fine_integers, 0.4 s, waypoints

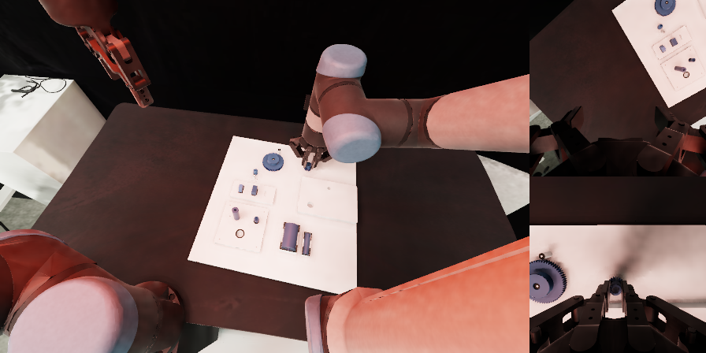R 385 -99 45, 0 0 -100, -17 -98 0, 14. L 332 248 309, 2 1 -100, -67 -74 -2, 85. Camera 26 23 548, 52 0 -85, 3 -100 2
38462,-9914,4547,31274,-2740,-45,1375,33226,24777,30880,-29099,11307,-240,8493

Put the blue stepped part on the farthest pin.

39797,-8055,8062,31279,-2740,-26,0,33223,24777,30875,-29099,11307,-238,8492
